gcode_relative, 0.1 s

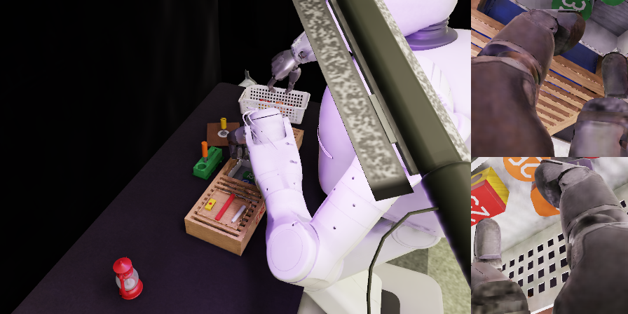R 408 -431 93, 7 -24 -97, -97 -26 0, 36, tips -50 -72 200, -47 -116 200, -26 -77 96, -5 -81 91, 14 -87 80. L 351 24 112, -6 -8 -99, 96 -27 -3, 21, tips -41 81 194, -41 110 194, -22 72 103, -2 75 100, 16 82 88. Camera 82 756 804, 30 -69 -66, -91 -40 1

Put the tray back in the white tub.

T1 G91 G1 X-0.6 Y0.3 Z7.0 A0.0 B0.0 C0.0 S46.3
T1 M100 (thumb) -0.9 1.8 0.4
T1 M100 (index) -0.9 -2.2 0.4
T2 G91 G1 X0.0 Y0.0 Z0.0 A0.0 B0.0 C0.0 S21.3
